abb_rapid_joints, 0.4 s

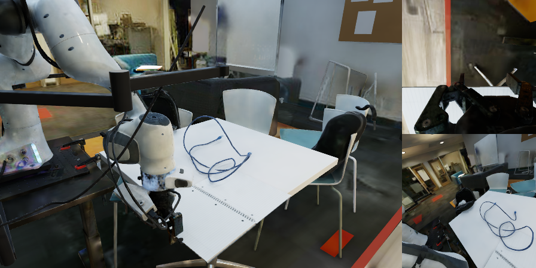R joints -81 44 9 -111 -14 155 -66, 202 -568 -5, 0 -1 -100, -5 100 -1, 79. Camera -108 -1094 534, 60 71 -37, 76 -65 -1
MoveAbsJ [-81.0,44.5,9.5,-110.6,-13.8,155.1,-66.0], vmax, fine, tool0;
g_MoveTo 79.2;

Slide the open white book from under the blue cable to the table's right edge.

MoveAbsJ [-76.3,46.2,8.8,-107.0,-12.7,153.1,-60.1], vmax, fine, tool0;
g_MoveTo 78.9;
